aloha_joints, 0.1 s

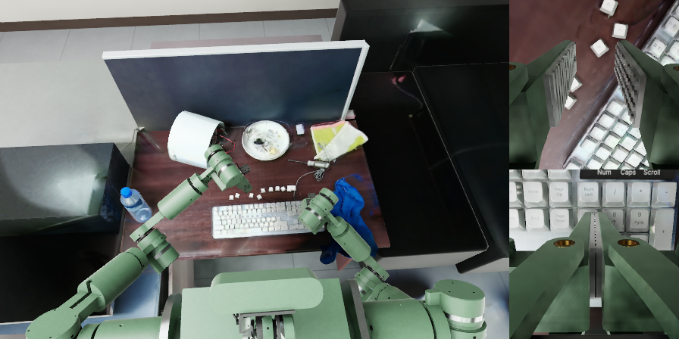R joints 127 -103 49 91 6 -116 -136, 434 -214 41, 26 0 -97, 1 -100 0, 0. L joints -138 -112 140 -66 -25 93 -2, 530 16 110, 17 -25 -95, -83 -55 0, 28. Camera -30 21 1201, 50 -3 -87, -7 -100 0
[-2.407, -1.958, 2.441, -1.152, -0.428, 1.629, -0.043, 0.33, 2.218, -1.798, 0.858, 1.597, 0.101, -2.030, -2.367, 0.00]

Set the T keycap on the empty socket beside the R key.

[-2.418, -1.934, 2.418, -1.089, -0.487, 1.600, 0.152, 0.32, 2.218, -1.798, 0.858, 1.597, 0.101, -2.030, -2.367, 0.00]
